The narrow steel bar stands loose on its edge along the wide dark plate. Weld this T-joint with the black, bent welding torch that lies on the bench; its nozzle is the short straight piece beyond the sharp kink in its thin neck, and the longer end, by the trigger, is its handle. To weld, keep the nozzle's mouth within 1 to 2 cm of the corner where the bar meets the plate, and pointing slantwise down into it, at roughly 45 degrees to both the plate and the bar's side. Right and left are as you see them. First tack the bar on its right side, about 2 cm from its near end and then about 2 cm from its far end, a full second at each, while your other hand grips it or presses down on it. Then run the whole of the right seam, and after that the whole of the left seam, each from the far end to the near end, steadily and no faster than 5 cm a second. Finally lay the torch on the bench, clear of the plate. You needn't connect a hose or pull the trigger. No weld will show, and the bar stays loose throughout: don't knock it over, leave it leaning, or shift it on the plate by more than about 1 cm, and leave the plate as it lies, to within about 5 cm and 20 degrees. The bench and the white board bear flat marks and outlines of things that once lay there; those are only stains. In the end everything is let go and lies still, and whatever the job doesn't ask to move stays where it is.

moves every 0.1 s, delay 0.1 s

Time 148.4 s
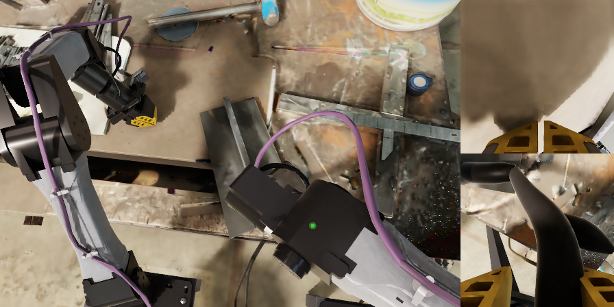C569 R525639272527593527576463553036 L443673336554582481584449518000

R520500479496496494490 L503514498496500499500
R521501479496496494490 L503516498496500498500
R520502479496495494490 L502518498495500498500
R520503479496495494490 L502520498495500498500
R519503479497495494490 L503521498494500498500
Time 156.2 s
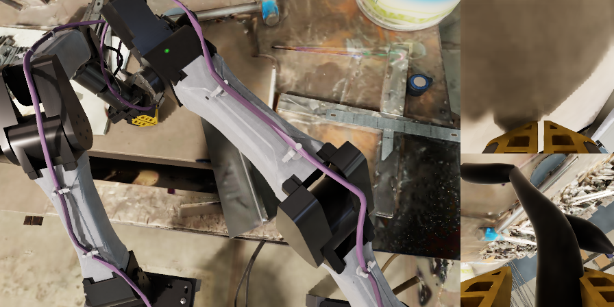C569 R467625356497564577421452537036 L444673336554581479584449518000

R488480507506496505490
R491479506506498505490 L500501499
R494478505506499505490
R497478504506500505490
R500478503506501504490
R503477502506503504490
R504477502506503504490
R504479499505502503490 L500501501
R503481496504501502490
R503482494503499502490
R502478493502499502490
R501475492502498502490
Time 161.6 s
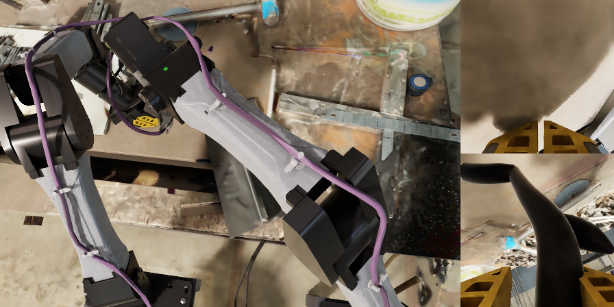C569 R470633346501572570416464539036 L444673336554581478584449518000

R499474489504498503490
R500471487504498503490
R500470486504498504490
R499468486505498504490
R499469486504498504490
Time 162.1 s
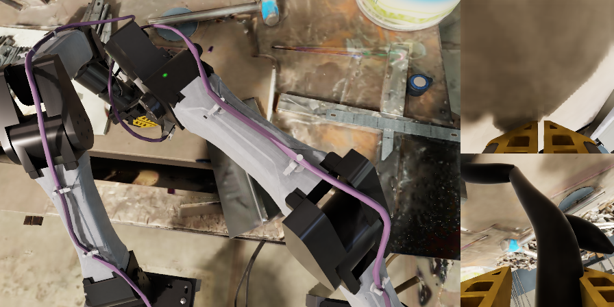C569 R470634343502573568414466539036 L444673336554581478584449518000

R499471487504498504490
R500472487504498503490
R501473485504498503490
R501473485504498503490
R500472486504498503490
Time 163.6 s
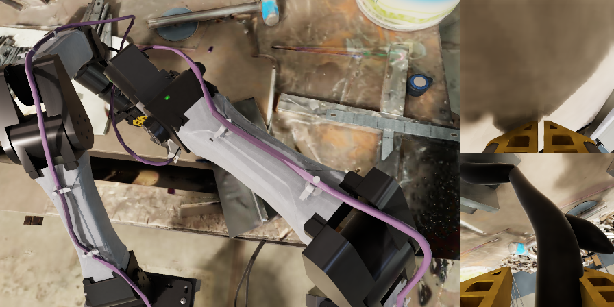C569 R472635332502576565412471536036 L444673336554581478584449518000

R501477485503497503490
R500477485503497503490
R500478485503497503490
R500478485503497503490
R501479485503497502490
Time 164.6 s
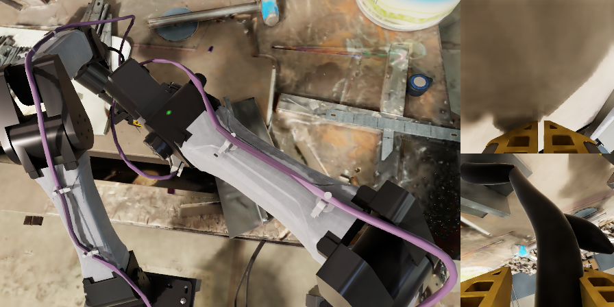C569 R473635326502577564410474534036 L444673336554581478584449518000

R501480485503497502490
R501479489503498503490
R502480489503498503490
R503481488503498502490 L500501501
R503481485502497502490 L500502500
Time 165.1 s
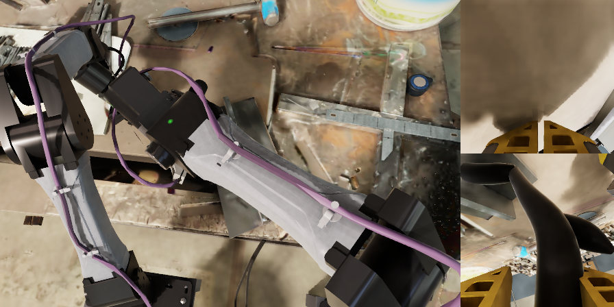C569 R474635323502577563409475533036 L444673336554581478584449518000

R501481485503497502490 L500502500
R501481485503497502490 L500503500
R502482487503497502490 L500503500
R502482488503498502490 L501504500499500500500
R503482488502498502490 L501506500
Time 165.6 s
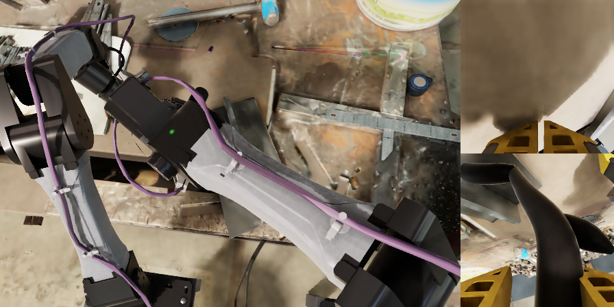C569 R475635319501578563408476531036 L444673336554581478584449518000

R502482487502497502490 L501508500498501500500
R503483485502497502490 L502509500
R504484484502497502490 L502511500
R503484486502497502490 L501511498497500499500
R502484487502497502490 L501513497496500499500
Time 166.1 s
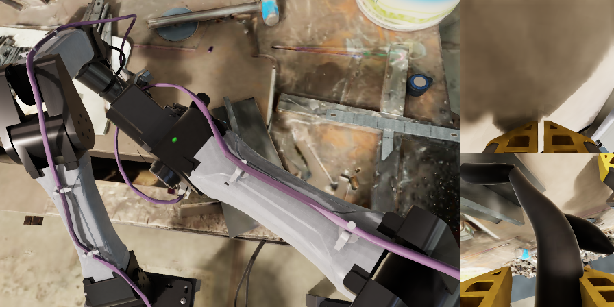C569 R475635317501578562408477530036 L445673336554581479584449517000

R502484487502497502490 L502515497495500499500
R502485485502497502490 L502517497495500499500
R502485484502497502490 L502519497494501499500
R503485484502497502490 L503520495493501499500
R502485487502497502490 L502521494493500499500
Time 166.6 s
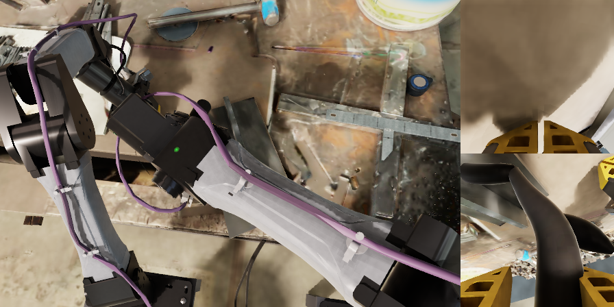C569 R476635313500579562407478528036 L445673337554582479584449517000

R500500500500500500490 L500500500500500500500
R500500500
hold
R499499499
hold
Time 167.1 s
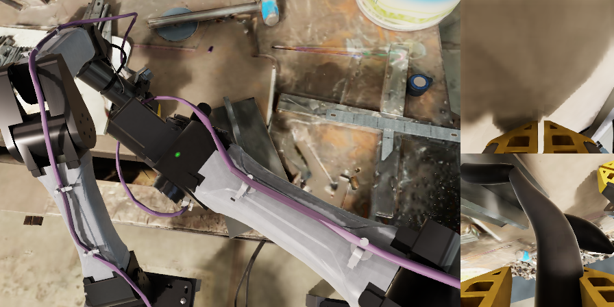C569 R476635312500579562407478528036 L445673337554582479584449517000

R499496498
R500493498501499501490
R501490498
R501488497502499502490
R502485497502499502490 L500500500
R502484497503499502490
R502485494502498502490
R503485491502498502490
R504486488502497502490
R504486486502497501490
R503486485502497501490
R502486488502497502490
R504487488502497501490
R505488488502497501490
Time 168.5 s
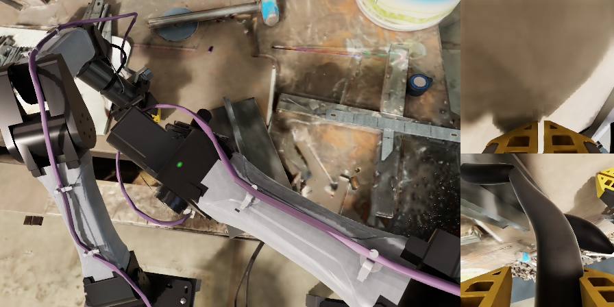C569 R477635309499579561406478526036 L445673337554582479584449517000

R505488487502497501490
R504488486502497501490
R504487486502497501490
R503487490502497502490
R504488490502497501490
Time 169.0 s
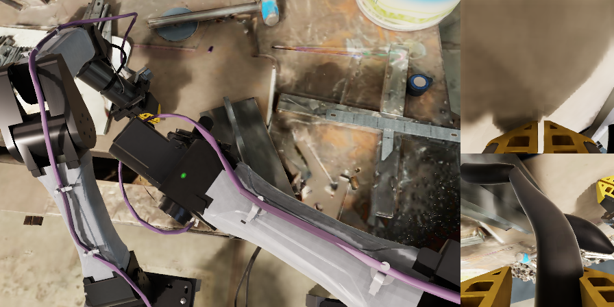C569 R477635306498579561405479524036 L445673337554582479584449516000

R505489489502497501490
R505489487501497501490
R504489486501497501490
R504489486502496501490
R505490488501497501490
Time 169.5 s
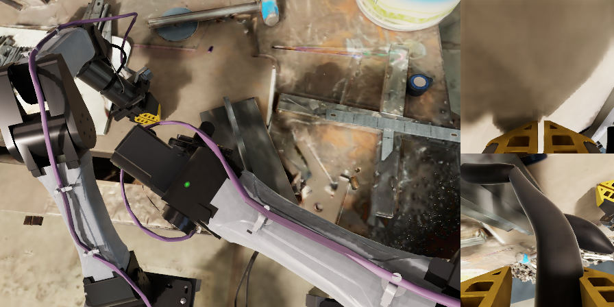C569 R478635303498579561405480523036 L445673337554582479584449516000

R505491488501497501490
R504490488501497501490
R505491486501497501490
R505491485501496501490
R505491485501496501490
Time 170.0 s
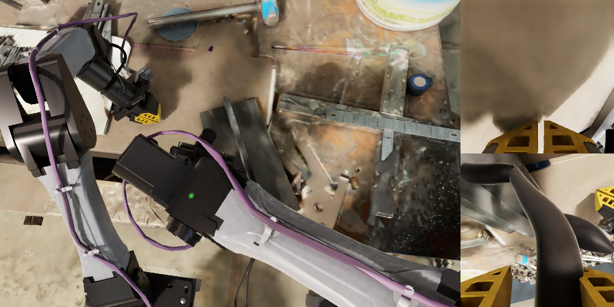C569 R479635300497580560404480521036 L445673338554582479584449516000

R505491488501497501490
R504491488501497501490
R504492488501497501490
R505492486501496500490
R505492486501496501490
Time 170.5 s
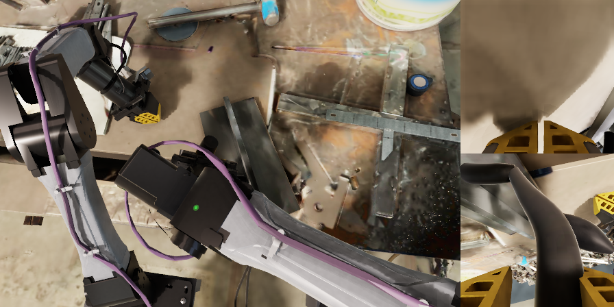C569 R479636297496580560404481519036 L445673338554582479584449516000

R506492486501496501490
R506492488501497501490
R505492488501497501490
R504493488501497501490
R505494486501496500490
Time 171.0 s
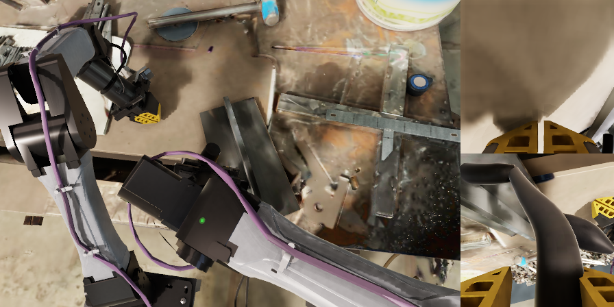C569 R480635294494580560403481517036 L445673338554582479584449516000

R506494486501496500490
R506493486501496501490
R506492489501497501490
R505493489501497501490
R505494488501497501490
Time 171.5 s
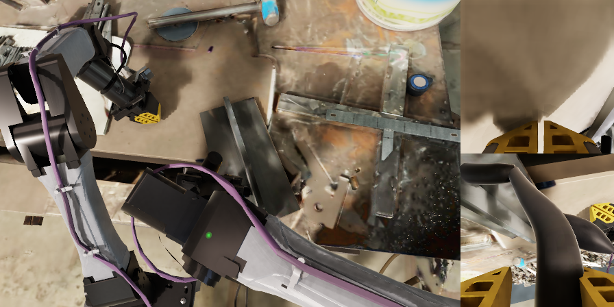C569 R481635290493580560403481514036 L445673338554582479584449516000

R506495486501496500490
R506494486501496500490
R506494487501496501490
R506494488501497501490
R507495488501497500490
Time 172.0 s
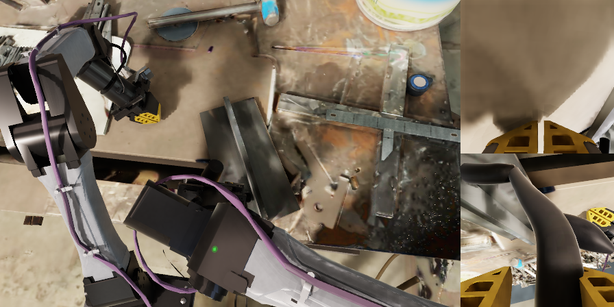C569 R482635287491580559402481511036 L445673338554582479584449516000

R506495488501496500490
R507495487501496500490
R508495487501496500490
R507495487501496501490
R506495488501497501490
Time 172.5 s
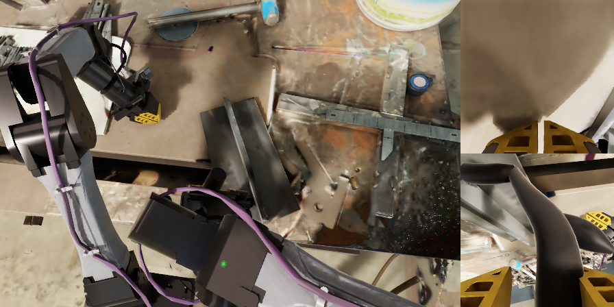C569 R483635283489580559402481508036 L445673338554582479584449516000

R506496488501496500490
R506496488501496500490 L500501499
R508496488501496500490
R508496488501496501490 L500502499
R507496488501496501490 L501502499
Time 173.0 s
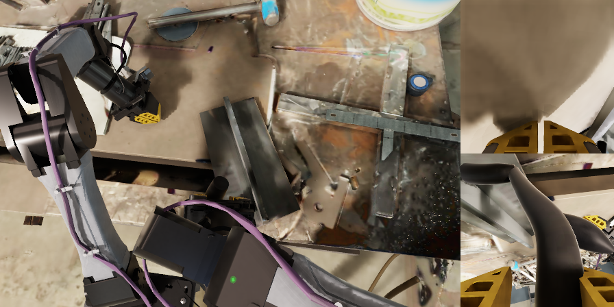C569 R484635280487580559402480505036 L445673338554582479584449516000

R506497488501496501490 L501503499
R505497488501496501490 L501504499
R506497488501496501490 L501506499498500500500
R506496488501496501490 L502507499
R506496488501496501490 L502509498
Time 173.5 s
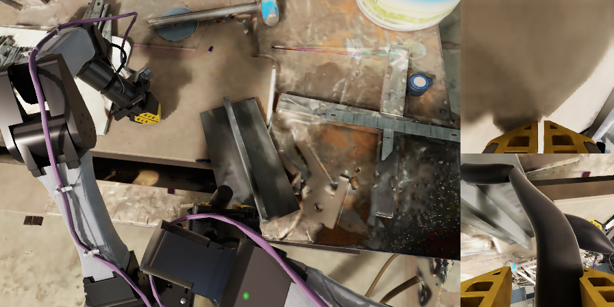C569 R485635277485580559402480502036 L445673338554582479584449516000

R506496488501496501490 L502510498497501499500
R507498489501496501490 L503511498497501499500
R508498489501496501490 L503513498497501499500
R508498489501496501490 L504515498
R506497488501496501490 L504516498
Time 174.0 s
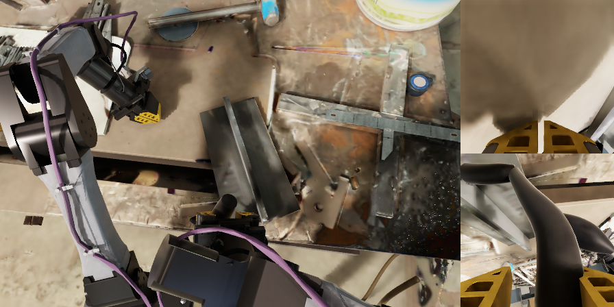C569 R486635273482579558402479498036 L445673338554581478584449517000

R506497488501496501490 L504518498497501499500
R506498488501496501490 L505519498497501499500
R508498489501496501490 L505521497497501499500
R507498492501497501490 L505521497497501499500
R507498492501497501490 L506524497497502499500
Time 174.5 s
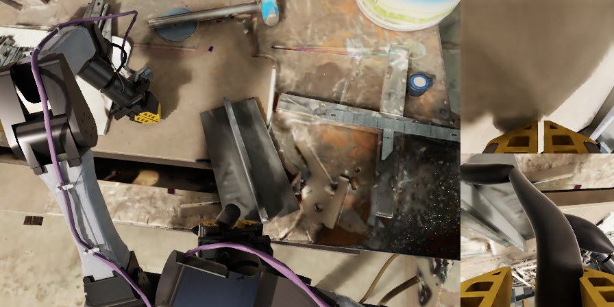C569 R487635270478579558403477494036 L445673338554581477584449517000

R506499492501497501490 L507527497496502499500
R500500500500500500490 L500500500500500500500
R500500500
hold
hold
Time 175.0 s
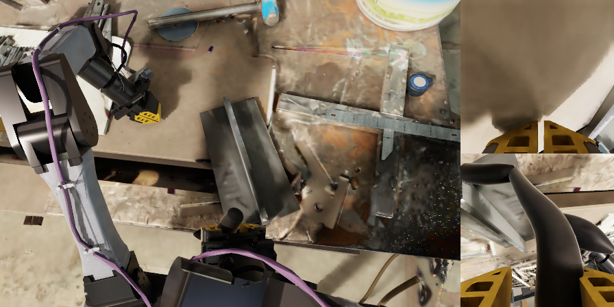C569 R488635268477578558403477493036 L445673338554581477584449518000

hold
R501494501500500502490 L500498500
R503490503500501505490 L499495500502500501500
R507480505501504511490 L498486499506499502500
R510469507501506517490 L496478498509499503500
R514459508501508522490 L494468500514499504500
R515457509501509524490 L491461505518498506500
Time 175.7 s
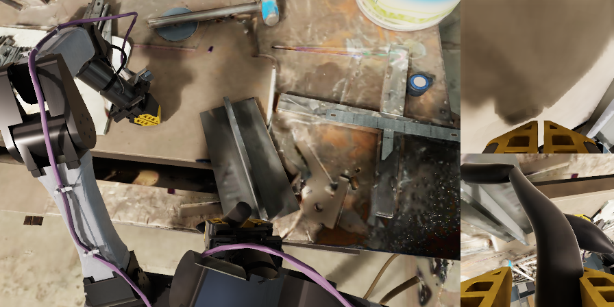C569 R490629271473575560405468498036 L446670336554581477584449517000

R515458510500509525490 L491459507520498506500
R513458510500509525490 L489461506520497506500
R511462512498510525490 L488464506520497506500
R508465515497511525490 L487465505520496507500
R505471520495513525490 L487467507520496507500
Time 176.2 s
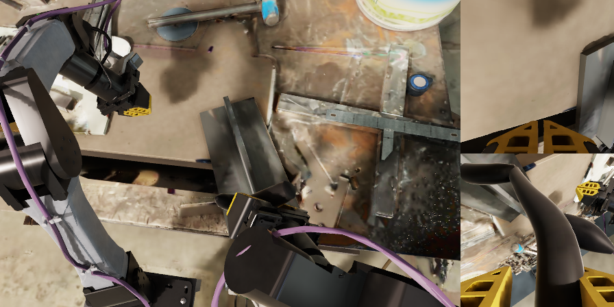C569 R499617276467567567417446513036 L444656335549587495587451508000

R503474523494514525490 L488468508520497506500
R501475525494514526490 L489475509517497505500
R498475526494514528490 L490482508514497504500
R496476529494513528490 L491489508510498503500
R494476531495513529490 L492493508508498503500
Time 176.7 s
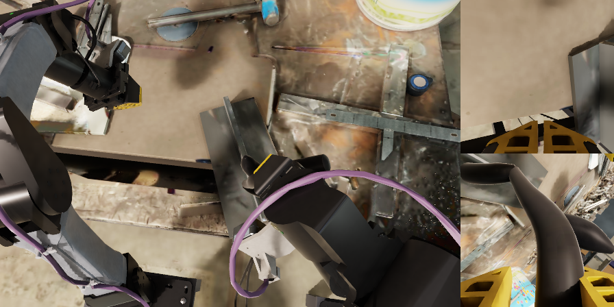C569 R508615286473568568435435539036 L443646335545589509589454502000

R492475533496513530490 L493494508507498502500
R491474535497512530490 L493494508507498502500
R490477538497512530490 L494494507507498502500
R490479541496512530490 L493494507507498502500
R490482543496511529490 L493494507507498502500
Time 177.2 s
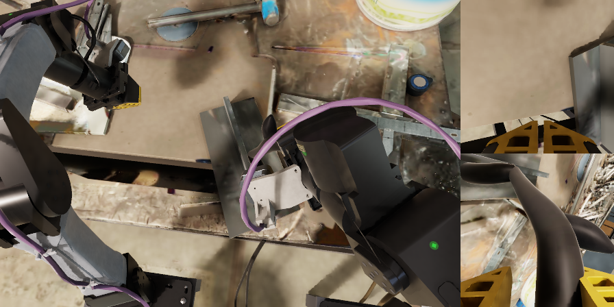C569 R515616299477571566462431562036 L442647335545589510589455502000

R489483544496511529490 L494493507507498502500
R488484545497510530490 L494493507507498502500
R488484547497510531490 L494493507506498502500
R489484548498509531490 L494492507506498502500
R489483550498509531490 L494492507507498502500
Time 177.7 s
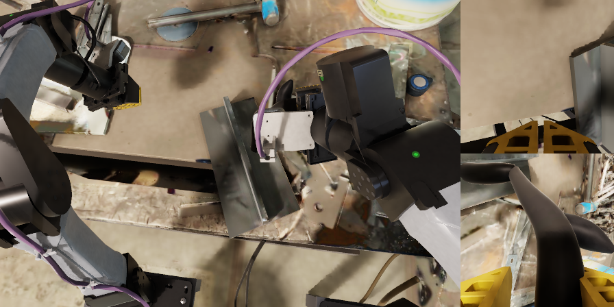C569 R520621314478576561495437577036 L442647335545589510589455502000

R484479536502503526490 L494492507507498502500
R484479536503503526490 L494492507507498502500
R486481538502503527490 L494492507506498502500
R484479534503501524490 L494492507507498502500
R488484538502502525490 L495493506506499501500
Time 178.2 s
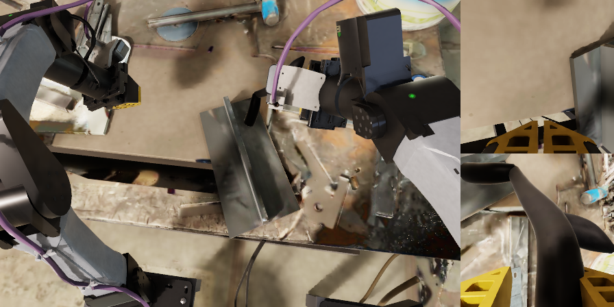C569 R523625327472577558520446582036 L442646335544589511589455502000

R489487538501503526490 L495495505505499501500
R486484533502500524490 L496496505504499501500
R489489535501501525490 L496496505504499501500
R489492535500501526490 L496496505504499501500
R486488532502500524490 L496496505504499501500
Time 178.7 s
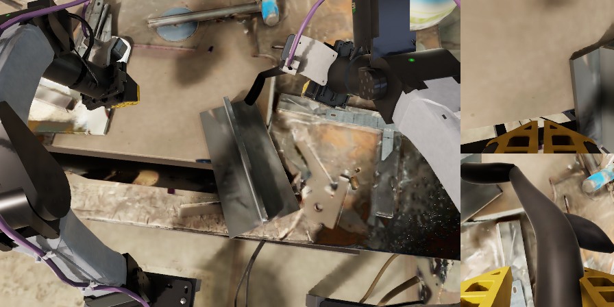C569 R527631337467577554539459582036 L442646335544589512589455502000

R488491534501501525490 L496496505504499501500
R488493535500501527490 L496496505504499501500
R487488532502499525490 L497496504504499501500
R490492534502500526490 L498497503503499501500
R490493534501500527490 L499498501
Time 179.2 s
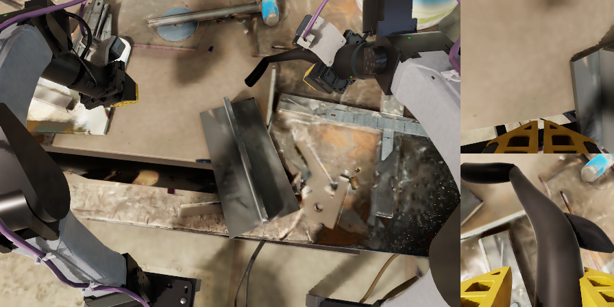C569 R531639348461576552555475579036 L441645336544589514590456501000

R487489532502498526490
R489492535502498527490
R490493535502498528490
R488490532503497527490
R490493532502497527490
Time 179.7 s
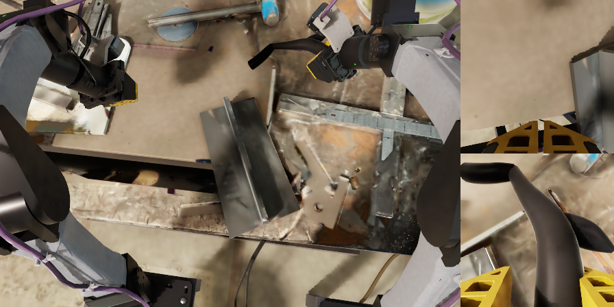C569 R535648359453572550567492574036 L441645336543589515590456501000

R490494532502497528490
R488490531503496526490
R489494527504495524490
R488494522504494522490
R487493520505493521490
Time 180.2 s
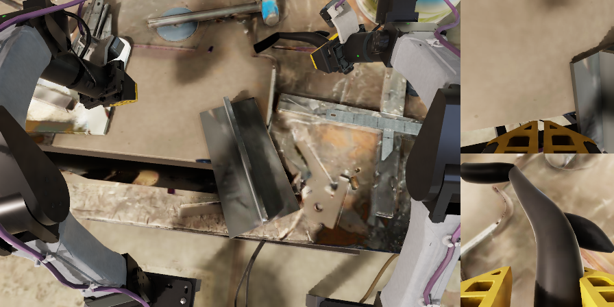C569 R538658370446567550573509568036 L441645336543589515590456501000

R485486514506492518490
R485484511507491516490
R484482509507491514490
R484482510508491513490
R485484508507491513490
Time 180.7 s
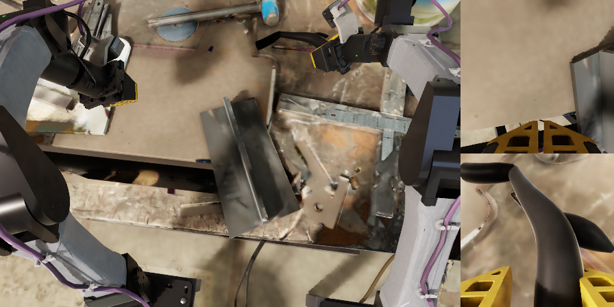C569 R539663374443565550574515565036 L441645336543589515590456501000

R485485506507491513490
R485484505507491513490
R485483505507491513490
R486482507508491513490
R486482508508491512490
